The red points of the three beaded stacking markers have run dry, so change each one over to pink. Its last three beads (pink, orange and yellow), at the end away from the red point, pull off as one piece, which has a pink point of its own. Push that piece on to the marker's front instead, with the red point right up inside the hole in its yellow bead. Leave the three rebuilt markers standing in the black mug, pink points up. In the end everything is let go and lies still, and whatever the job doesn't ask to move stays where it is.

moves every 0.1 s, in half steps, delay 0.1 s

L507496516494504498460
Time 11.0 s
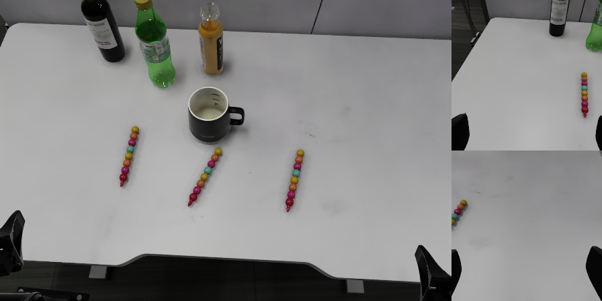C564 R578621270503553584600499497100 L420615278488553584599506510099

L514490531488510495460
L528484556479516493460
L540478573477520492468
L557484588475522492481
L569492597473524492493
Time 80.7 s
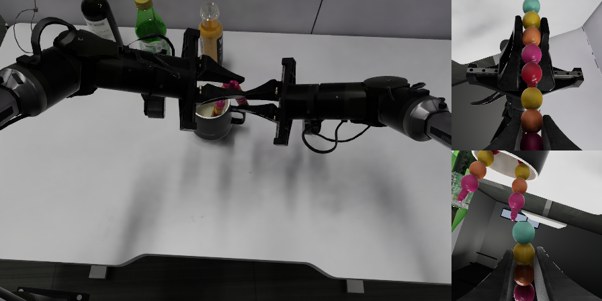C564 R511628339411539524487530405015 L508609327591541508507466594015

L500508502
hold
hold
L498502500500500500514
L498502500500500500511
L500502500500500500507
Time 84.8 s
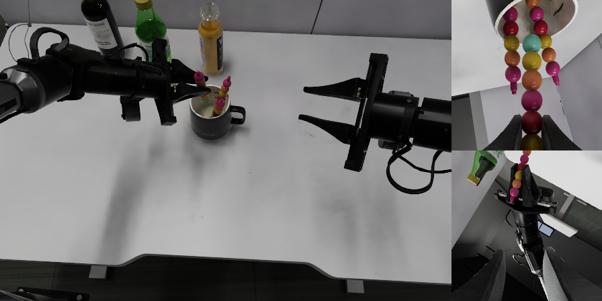C564 R531598319415535541480550416029 L493627341582552523490474596015

R508506503 L496516494
R506506504 L496516496
R504504502 L496514496
L498510496
L498506498
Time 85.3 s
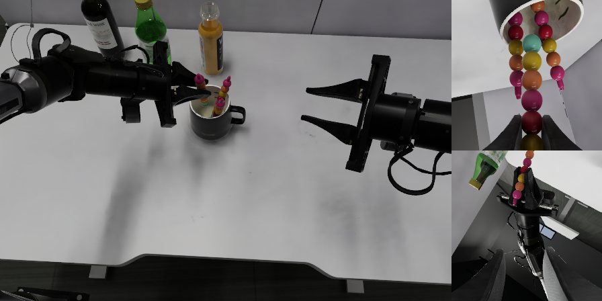C564 R533599319417536542479550416029 L493628341582553521491475596015

hold
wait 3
L496510500492504495490
L492518501483510491490
L489534511479508490490
L492540521481504489490
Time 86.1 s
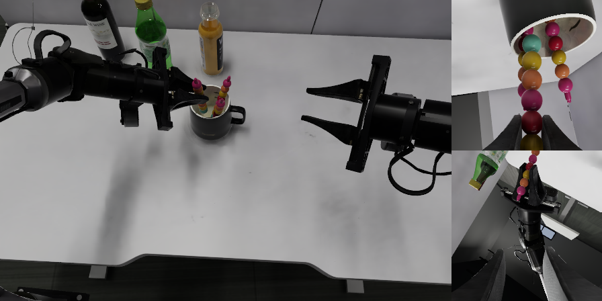C564 R533599319417536542479550416029 L492632340584553515493482598015

L494552531483500491490
L499558536485498491490
L501554536487498491490
L503544536489498491490
L504524530495498492490
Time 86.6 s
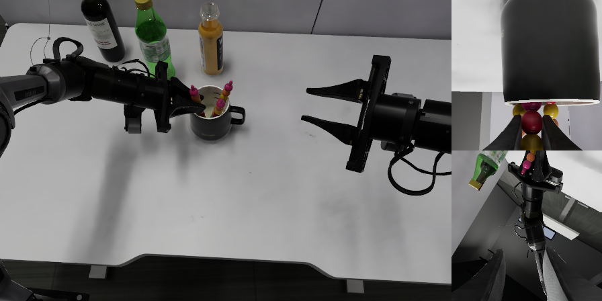C564 R533599319417536542479550416029 L490646345586551507494498600015

L504512524498498494490
L503502516
L501498512
L501498510
L501498510
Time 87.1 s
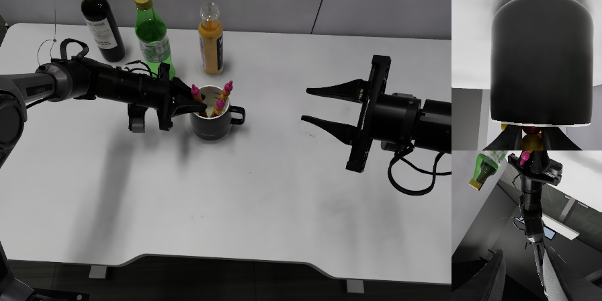C564 R533599319417536542479550416029 L491648347587548505494500600015

L501498510504496500514
L501498510504496500512
L501498508502498500508
L500498506
L500498506
L500498504
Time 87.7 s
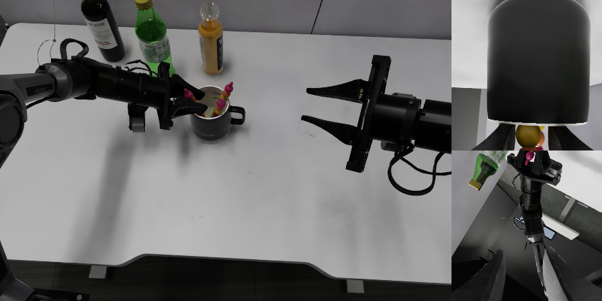C564 R533599319417536542479550416029 L491648347587548506493500600026

hold
hold
hold
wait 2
L476486498
L452472496
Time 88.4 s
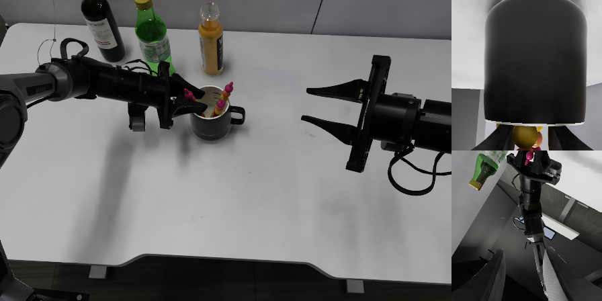C564 R533599319417536542479550416029 L490648348587548507492500600026

L419442490
L398422479
L428442475
L466470476
L495494480496504498500
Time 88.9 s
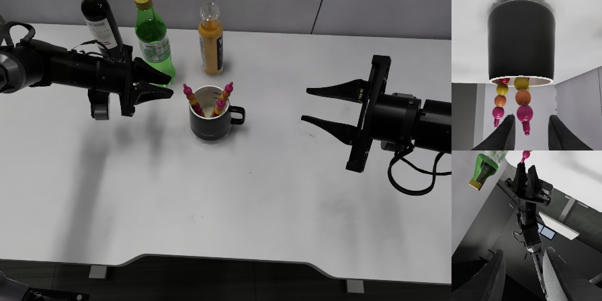C564 R533599319417536542479550416029 L475637349587548510490497599026

L503498482
L503498484
L503498486
L503498488
L501500492
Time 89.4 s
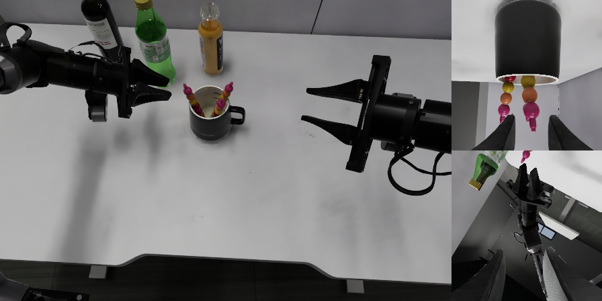C564 R533599319417536542479550416029 L474637347587548508491499600026

L500500496
hold
hold
hold
hold
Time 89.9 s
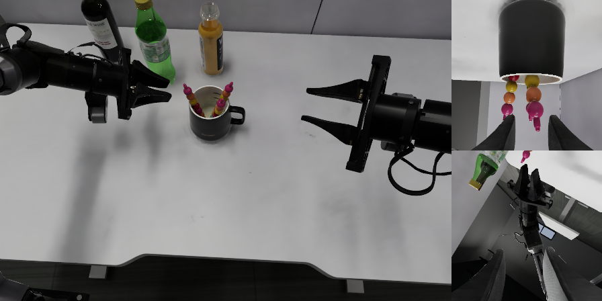C564 R533599319417536542479550416029 L474637347588548507492499600026

hold
hold
hold
hold
hold
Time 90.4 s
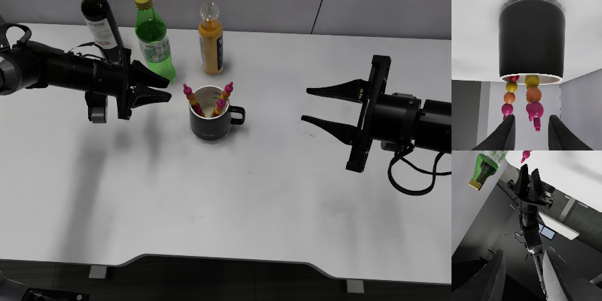C564 R533599319417536542479550416029 L474637347588548507492499600026

hold
hold
hold
hold
hold
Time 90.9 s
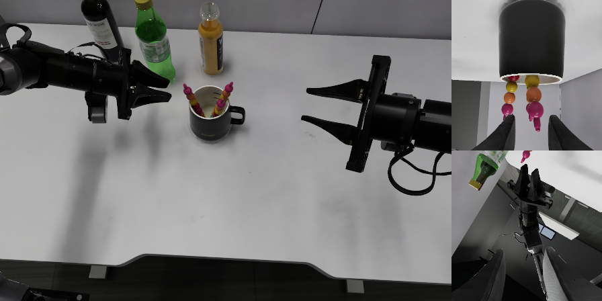C564 R533599319417536542479550416029 L474637347588548507492499600026

done
